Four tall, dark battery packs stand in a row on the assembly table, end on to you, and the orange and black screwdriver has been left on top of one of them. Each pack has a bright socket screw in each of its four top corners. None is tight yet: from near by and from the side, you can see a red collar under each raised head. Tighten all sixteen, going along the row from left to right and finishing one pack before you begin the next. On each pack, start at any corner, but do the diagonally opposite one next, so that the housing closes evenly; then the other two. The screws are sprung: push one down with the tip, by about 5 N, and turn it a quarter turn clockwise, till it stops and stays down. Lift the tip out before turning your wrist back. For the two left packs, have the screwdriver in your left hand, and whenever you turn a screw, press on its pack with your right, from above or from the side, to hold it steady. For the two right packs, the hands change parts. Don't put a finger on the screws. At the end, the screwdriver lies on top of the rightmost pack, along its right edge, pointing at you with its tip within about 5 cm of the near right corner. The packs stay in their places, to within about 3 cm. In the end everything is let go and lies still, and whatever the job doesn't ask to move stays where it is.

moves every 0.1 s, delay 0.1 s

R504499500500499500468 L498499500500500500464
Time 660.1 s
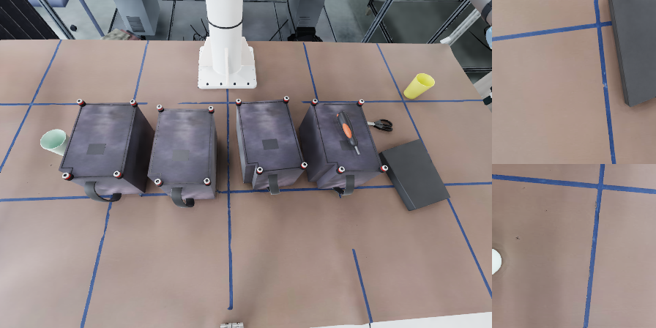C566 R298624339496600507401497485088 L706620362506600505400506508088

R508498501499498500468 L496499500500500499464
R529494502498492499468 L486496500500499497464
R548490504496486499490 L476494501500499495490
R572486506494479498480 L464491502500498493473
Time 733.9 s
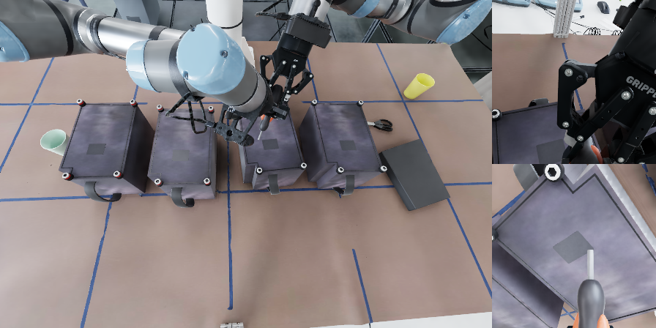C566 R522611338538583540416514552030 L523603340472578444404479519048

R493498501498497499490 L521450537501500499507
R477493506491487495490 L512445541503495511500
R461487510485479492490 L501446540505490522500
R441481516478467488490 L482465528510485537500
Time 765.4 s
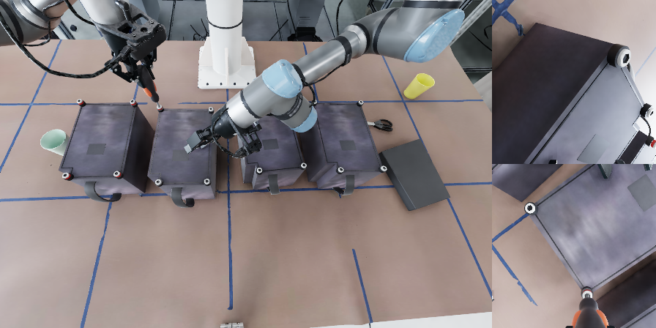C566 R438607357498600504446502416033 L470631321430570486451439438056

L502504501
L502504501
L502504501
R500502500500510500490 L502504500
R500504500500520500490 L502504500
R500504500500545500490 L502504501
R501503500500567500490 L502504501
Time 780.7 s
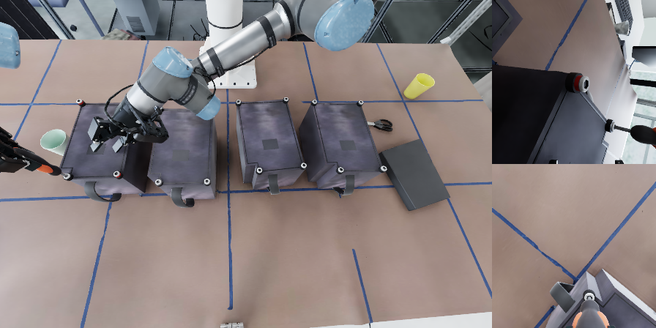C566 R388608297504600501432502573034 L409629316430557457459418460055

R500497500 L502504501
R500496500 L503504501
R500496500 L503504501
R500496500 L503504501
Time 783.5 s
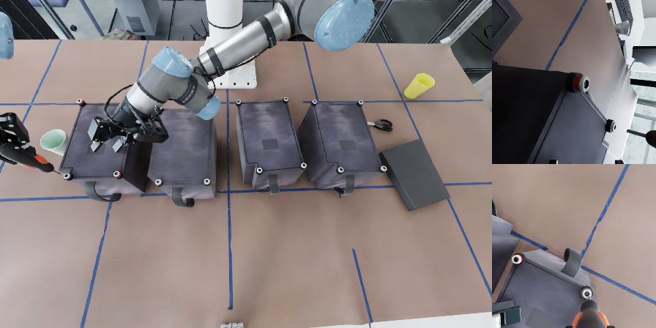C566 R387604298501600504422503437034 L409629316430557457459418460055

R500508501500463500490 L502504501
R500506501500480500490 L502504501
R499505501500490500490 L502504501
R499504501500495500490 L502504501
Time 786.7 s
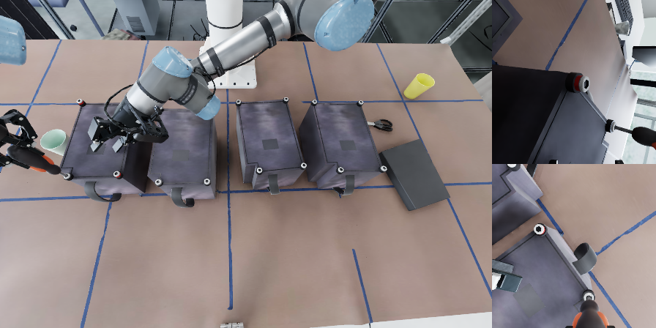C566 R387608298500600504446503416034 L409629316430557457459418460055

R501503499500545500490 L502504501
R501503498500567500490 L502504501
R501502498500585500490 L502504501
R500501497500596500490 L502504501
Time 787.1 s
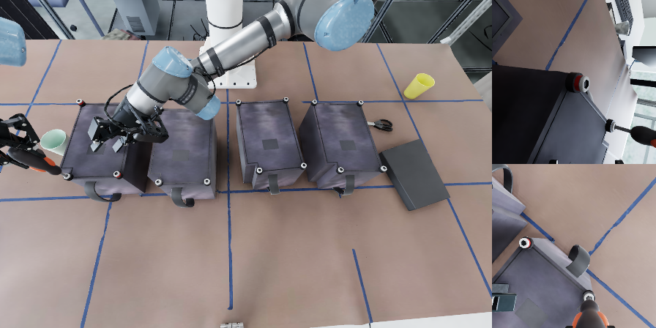C566 R388608298501600503418503443034 L409629316430557457459418460055

R499501497500602500490 L502504501
R498501497500608500490 L502504501
R497501497500614500490 L502504501
R497501498500619499490 L502504501
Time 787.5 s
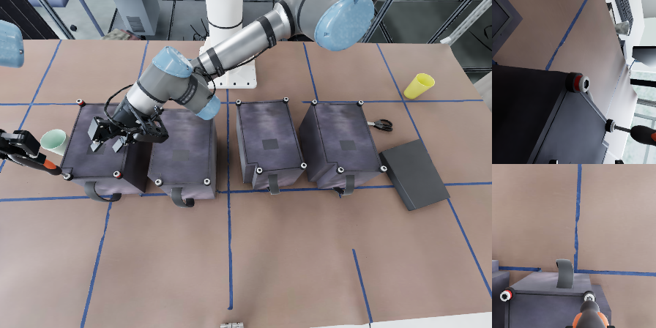C566 R388608298503600501400503509034 L409629316430557457459418460055

R497501498500600499490 L502504501
R498501499500580499490 L502504501
R498501499500560499490 L502504501
R499501500500541499490 L502504501
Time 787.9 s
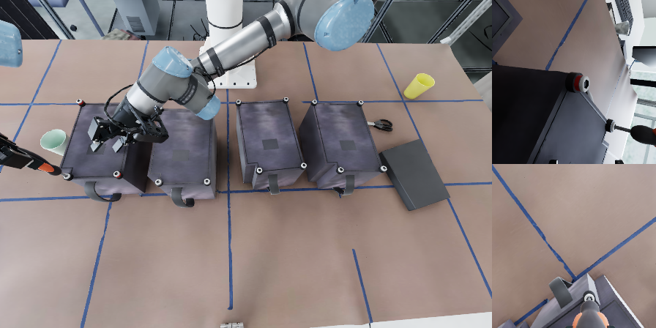C566 R388608297503600499427503568034 L409629316430557457459418460055

R499501500500523500490 L502504501
R500501500500512500490 L502504501
R500501500500505500490 L502504501
L502504501
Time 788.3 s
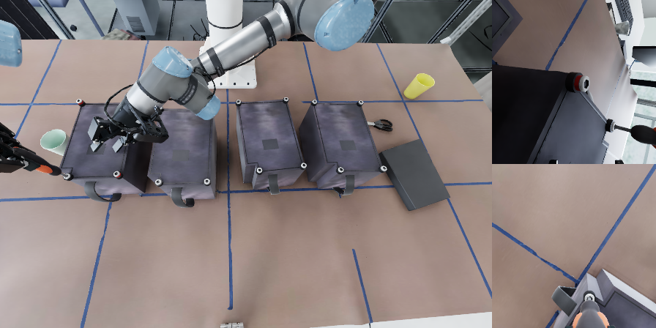C566 R387608297503600498442503581034 L409629316430557457459418460055

L502504501
L502504501
R500500500 L502504501
R500499500 L502504501
R504490501500495500490 L502504501
R508481501500489500490 L502504501
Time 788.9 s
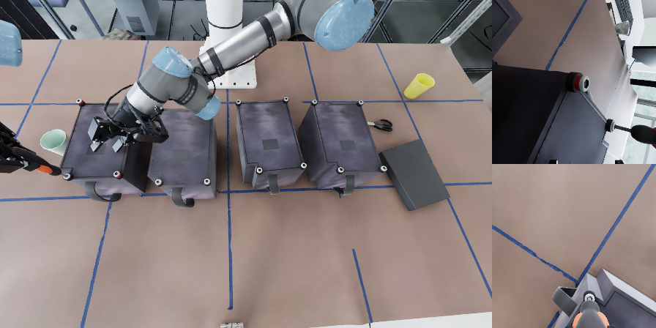C566 R387608297503600498442503581034 L409629316430557457459418460055

R522478502500466500490 L502504501
R535478502500445500490 L502504501
R545483503500426500490 L502504501
R551488504500415500490 L502504501
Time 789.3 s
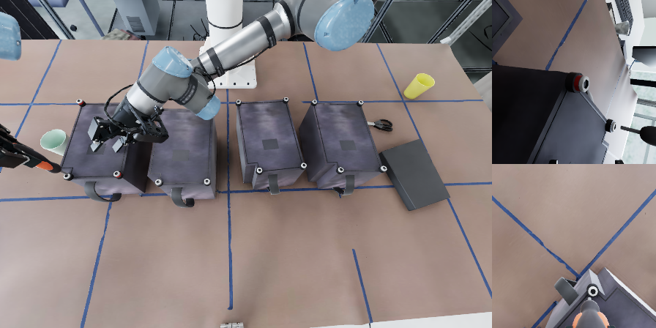C566 R392604297503600499420503560034 L409629316430557457459418460055

R554493505500408499490 L502504501
R554496505500405499490 L502504501
R556499505500403499490 L502504501
R558500505500400499490 L502504501
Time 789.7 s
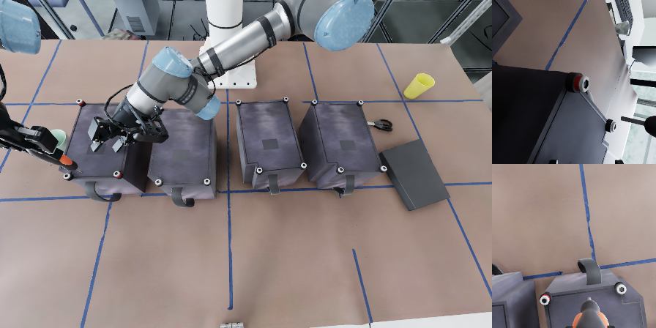C566 R405602299503600502400503491034 L409629316430557457459418460055

R554506505500409500490 L502504501
R550511504500418500490 L502504501
R538512503500440500490 L502504501
R525510502500461500490 L502504501
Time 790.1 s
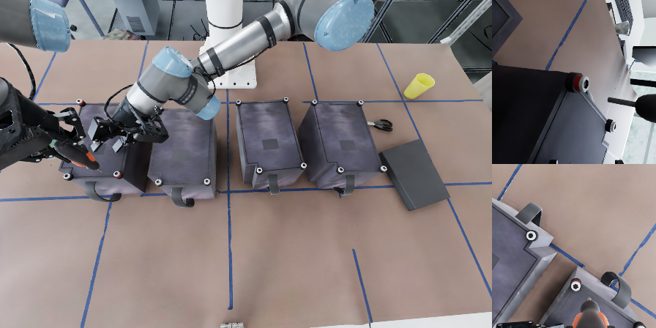C566 R416604300501600504431503428034 L409629316430557457459418460055

R514507501500479500490 L502504501
R508504500500489500490 L502504501
R504502500500495500490 L502504501
R503500500 L502504501
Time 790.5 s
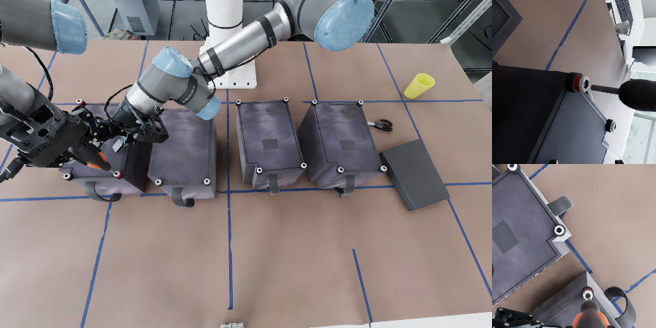C566 R419606300500600504445504417034 L409629316430557457459418460055

R502500500 L502504501
L502504501
L502504501
L502504501
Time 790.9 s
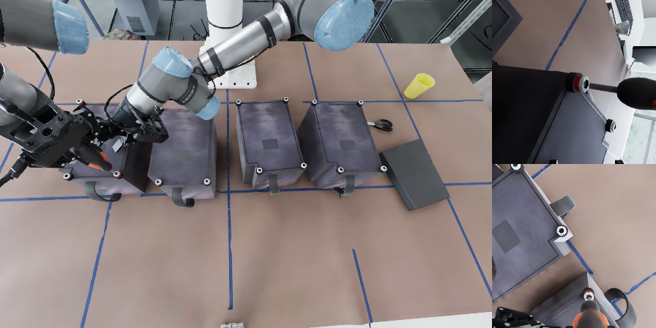C566 R420606300500600504446504416034 L409629316430557457459418460055

L502504501
L502504501
R500501499 L502504501
R501502499 L502504501
R501503499 L502504501
R501504500 L502504501
R500505500 L502504501
R500506500 L502504501
R499505500 L502504501
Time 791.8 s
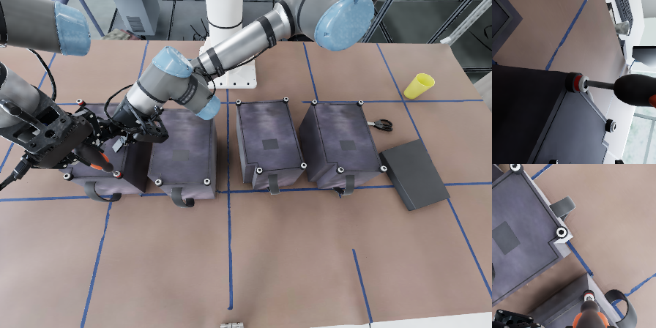C566 R421606300501600504446504416034 L409629316430557457459418460055

R499504500 L502504501
R498503500 L502504501
R498502500 L502504501
R498502501 L502504501
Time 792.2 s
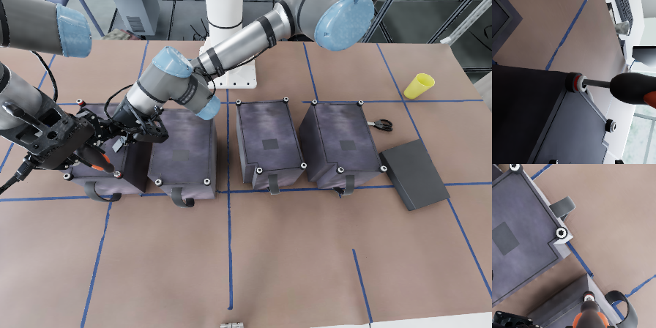C566 R421607300501600504446504416034 L409629316430557457459418460055

R499501501 L502504501
L502504501
L502504501
L502504501
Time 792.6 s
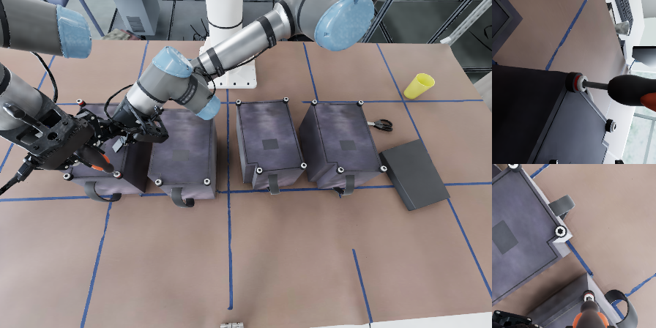C566 R420608300500600504446504416034 L409629316430557457459418460055

L502504501
R501502500500510500490 L502504501
R500504500500520500490 L502504501
R501504499500545500490 L502504501
R501504498500567500490 L502504501
R500503497500584499490 L502504501
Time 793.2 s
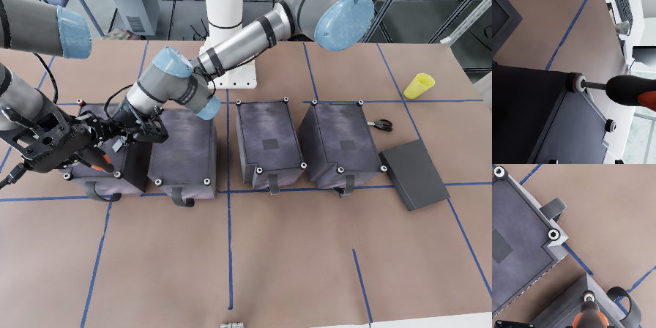C566 R420608300501600504428503431034 L409629316430557457459418460055

R500502497500595499490 L502504501
R499501497500602499490 L502504501
R498501497500608500490 L502504501
R497501498500614500490 L502504501
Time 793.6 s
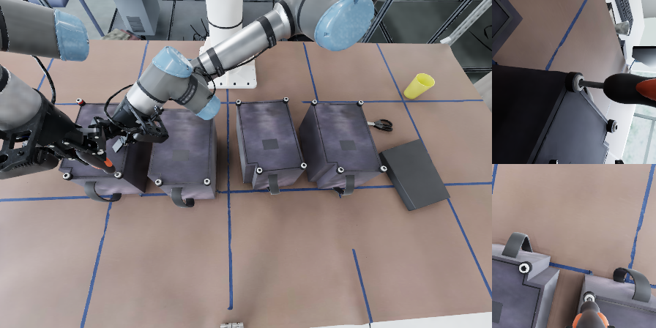C566 R421609300504600502400504491034 L409629316430557457459418460055

R497501498500620500490 L502504501
R497501499500600500490 L502504501
R498501499500580500490 L502504501
R499501499500561500490 L502504501
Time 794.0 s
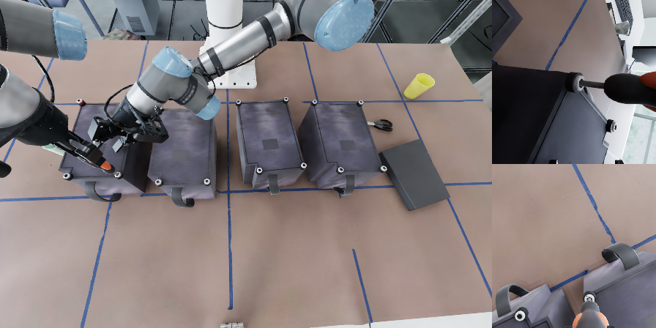C566 R420608299503600499418503557034 L409629316430557457459418460055

R499501500500541500490 L502504501
R499501500500523500490 L502504501
R500501500500511500490 L502504501
R500501500500505500490 L502504501
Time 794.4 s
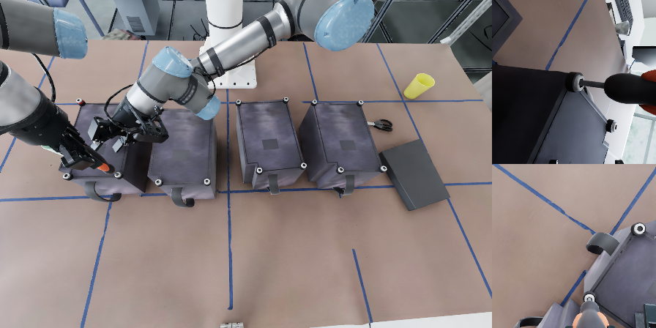C566 R420608299503600498441503581034 L409629316430557457459418460055

L502504501
L502504501
L502504501
L502504501
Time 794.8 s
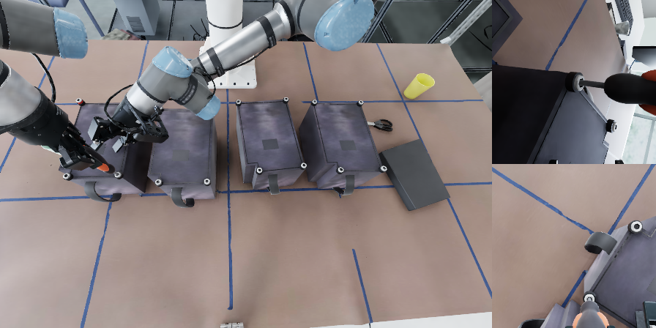C566 R420608299503600498443504582034 L409629316430557457459418460055

L502504501
R500500500 L502504501
L502504501
R495490503500497500490 L502504501
R491480506500493500490 L502504501
R469475522500476500490 L502504501
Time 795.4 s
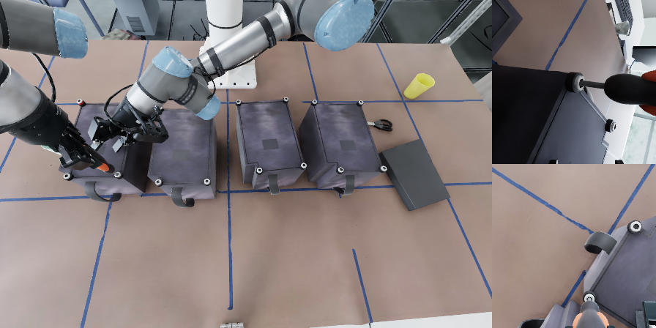C566 R420608300503600498441503581034 L409629316430557457459418460055

R447472537500459500490 L502504501
R431477551500443500490 L502504501
R421481560500431499490 L502504501
R422487568500424499490 L502504501
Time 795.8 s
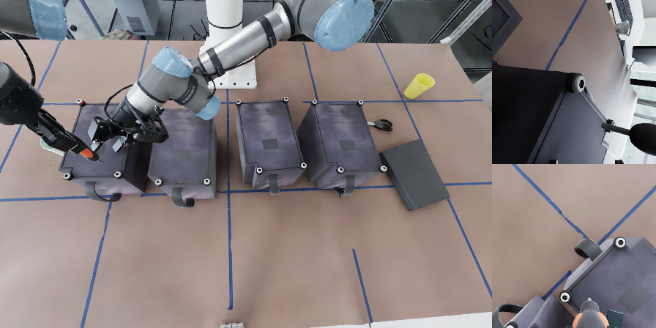C566 R407602308503600499417503556034 L409629316430557457459418460055

R425491574500419499490 L502504501
R433495585500415499490 L502504501
R440498594500411500490 L502504501
R449502604500410500490 L502504501
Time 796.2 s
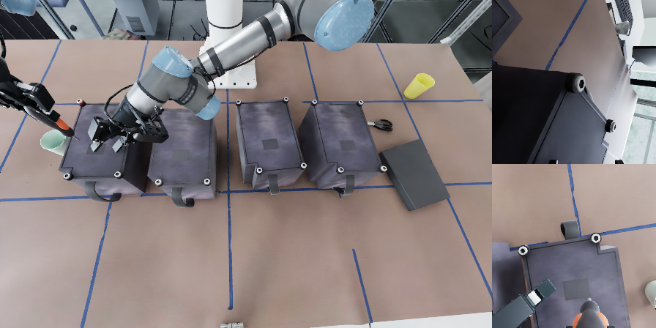C566 R390600326504600502400504494034 L409629316430557457459418460055

R456505611500410500490 L502504501
R465512602500422500490 L502504501
R473516589500435500490 L502504501
R483514561500456499490 L502504501
